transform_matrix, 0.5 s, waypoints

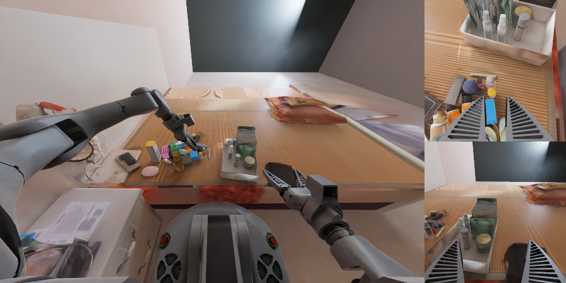R 336 -257 216, 93 0 -37, 1 -100 1, 119. L 572 136 135, 7 -43 -90, -98 -18 0, 37. Base. Camera 46 27 643, 75 0 -66, 0 -100 0
right matrix: 0.367 0.005 0.930 0.336 0.007 -1.000 0.003 -0.257 0.930 0.006 -0.367 0.216; gripper: 0.119
left matrix: 0.163 -0.984 0.075 0.572 -0.884 -0.179 -0.433 0.136 0.439 0.004 -0.898 0.135; gripper: 0.037
base: 0.000 0.000 0.000

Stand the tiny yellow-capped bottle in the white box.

left matrix: 0.155 -0.985 0.075 0.580 -0.889 -0.172 -0.425 0.137 0.432 -0.001 -0.902 0.126; gripper: 0.036
base: 0.000 0.000 0.001
